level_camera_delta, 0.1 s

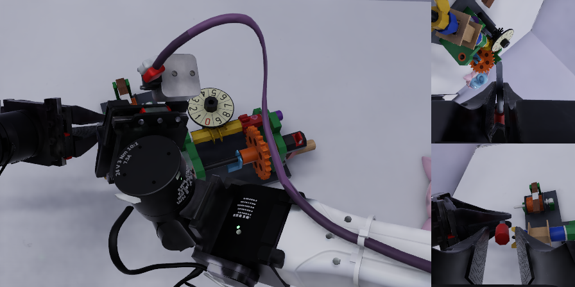R -96 470 270, -44 25 87, 87 38 33, 32. L -125 505 296, 49 64 60, -4 -67 74, 7. Camera 706, 5 88 47, 100 -5 0

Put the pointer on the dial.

R500500500500500500468 L500500500500500500493
